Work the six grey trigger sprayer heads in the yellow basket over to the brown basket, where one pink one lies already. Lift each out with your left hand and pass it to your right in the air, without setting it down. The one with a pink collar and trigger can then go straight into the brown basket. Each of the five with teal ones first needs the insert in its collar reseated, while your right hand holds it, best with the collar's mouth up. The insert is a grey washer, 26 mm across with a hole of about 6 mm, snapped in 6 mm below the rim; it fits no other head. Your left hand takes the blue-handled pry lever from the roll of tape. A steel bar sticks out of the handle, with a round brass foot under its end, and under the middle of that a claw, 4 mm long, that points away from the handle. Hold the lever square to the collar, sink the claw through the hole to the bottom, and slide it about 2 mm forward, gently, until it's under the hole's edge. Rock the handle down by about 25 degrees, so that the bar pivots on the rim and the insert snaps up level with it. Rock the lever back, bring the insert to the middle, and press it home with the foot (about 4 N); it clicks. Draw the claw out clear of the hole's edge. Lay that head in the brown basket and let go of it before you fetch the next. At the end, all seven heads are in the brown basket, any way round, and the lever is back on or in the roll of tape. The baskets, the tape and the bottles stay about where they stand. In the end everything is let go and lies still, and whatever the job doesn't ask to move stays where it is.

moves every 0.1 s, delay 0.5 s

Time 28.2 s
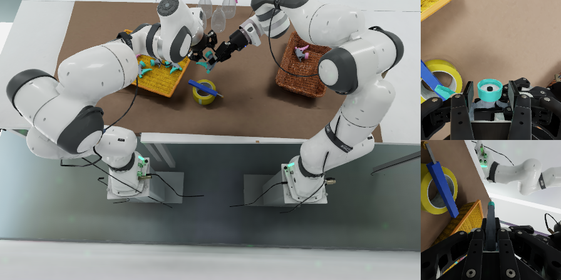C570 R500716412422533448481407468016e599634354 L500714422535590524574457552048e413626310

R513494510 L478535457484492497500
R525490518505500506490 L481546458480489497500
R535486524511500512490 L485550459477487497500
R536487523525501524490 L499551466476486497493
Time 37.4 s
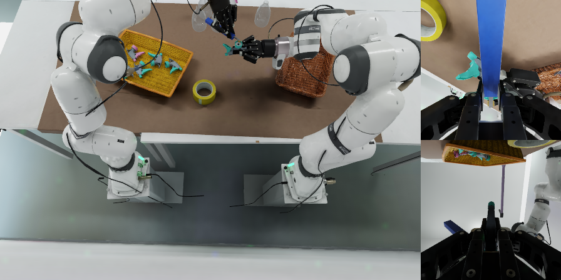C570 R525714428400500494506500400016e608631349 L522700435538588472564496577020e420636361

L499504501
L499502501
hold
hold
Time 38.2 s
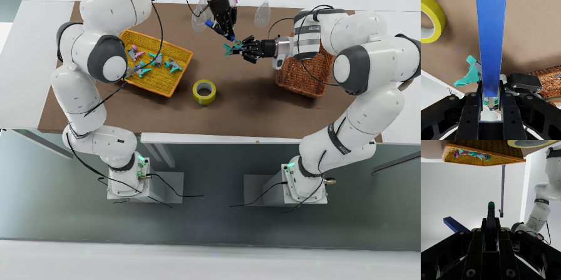C570 R525714428400500494506500400016e608631349 L522703435538588472564496577020e420636362

L500502499499500500490
L500504499
L500504499
L500503499
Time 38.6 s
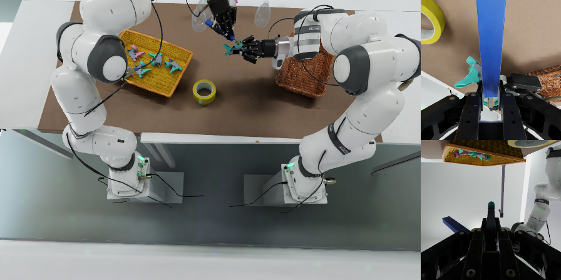C570 R525714428400500494506500400016e608631349 L522703435538588472565496576020e420636362

hold
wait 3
L500501500
L500501499
hold
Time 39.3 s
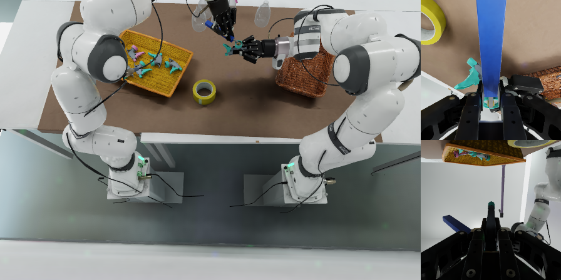C570 R525714428400500494506500400016e608631349 L522704435538588472565496576020e420637362

hold
L502500498
L504500497
L503500497
L503500497
L503500497
L503500497
L503500497
L503500497
L503500497
L502499497
L501499498
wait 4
L501500499
L501501499499500499490
L501502499497500497490
L501503499495500496490
L500504500494500493490
L501505500493501492490
L501505501493501490490
L501505501493502490490
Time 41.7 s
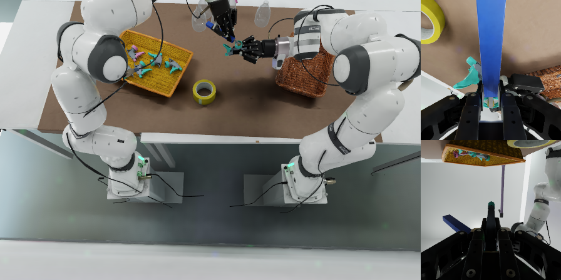C570 R525714428400500493507500400016e608631349 L522704434539588471565496576020e420637362

L501505501492502490490
L501504501492502490490
L501504501492502490490
L500504500492502490490
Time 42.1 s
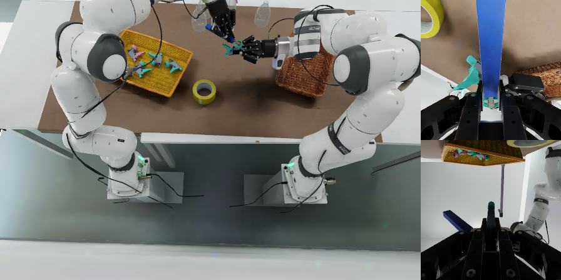C570 R525714428400500493507500400016e608631349 L522705434544584467563497577020e419637363

L500504500492502490490
L499504500492503490490
L498504501492503491490
L497504501493503492490
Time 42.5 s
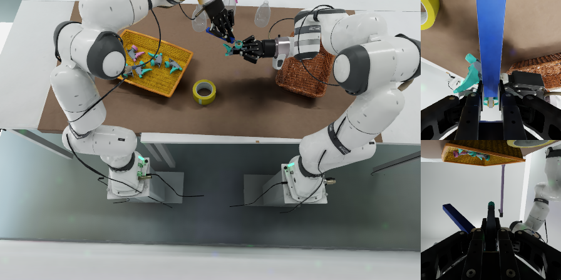C570 R525714428400500493507500400016e608631349 L522706434552576461563497578020e418637364

L497503501494503494490
L498502501496503495490
L498501501497503496490
L498501500498503497490
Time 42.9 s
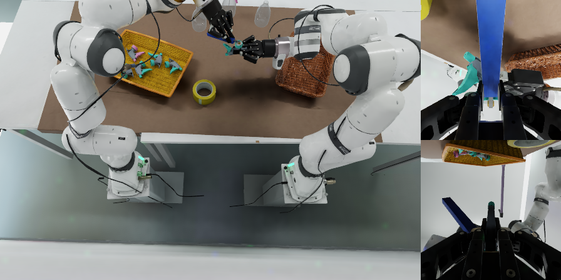C570 R525714428400500493507500400016e608631349 L523706434559568456562497578020e416639367

L498500500499503498490
L498500500499503498490
hold
hold
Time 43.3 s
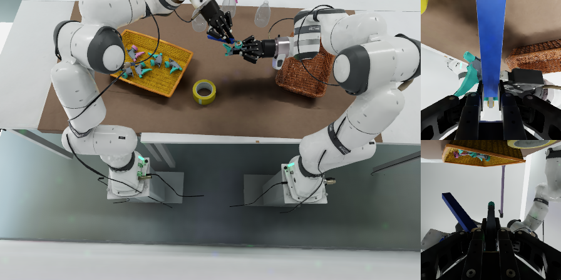C570 R525714428400501494506500400016e608631349 L523707435562563453562497578020e415640369

hold
L501500502
hold
hold
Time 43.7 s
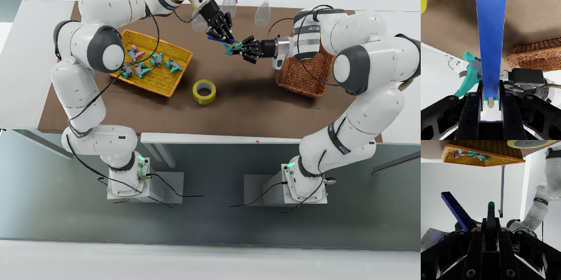C570 R525714428400501493507500400016e608631349 L522707434563561452563497578020e415640370

hold
hold
hold
L498500501
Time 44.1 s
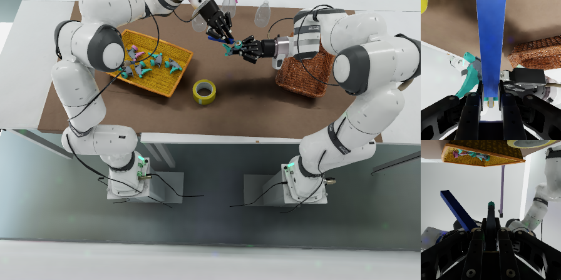C570 R525714428400501493507500400016e608631349 L522707434563560450564497577020e415641371

L498501502
L497501502
L497501502
L497500503504499504490
L496499503506499507490
L497497503509499511490
L498495501511498514490
L498494501512497517490
L497494500513497517490
L497494500513496517490
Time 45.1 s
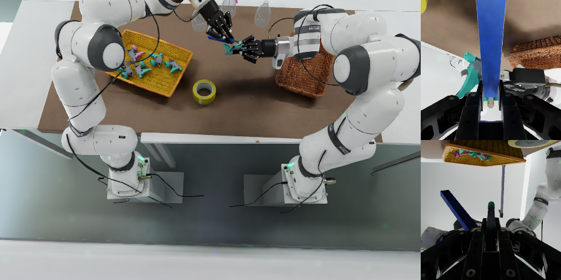C570 R525714429400500494506500400016e608631349 L522707435562561450564497576020e415641371

L496495500513496517490
L496496500513496516490
L496497500512496515490
L496498500510496513490
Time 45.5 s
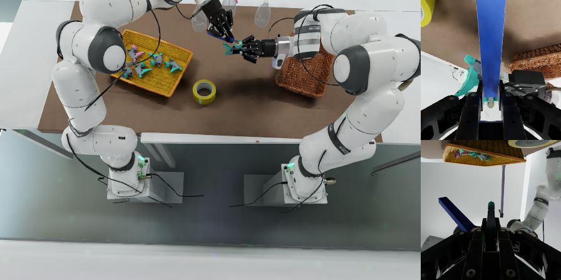C570 R525714429400500494506500400016e608631349 L522706435554571456566496575020e417640369

L497500500509496511490
L497502500506496508490
R499498500 L497503500504496506490
R499498500 L497503500503496505490
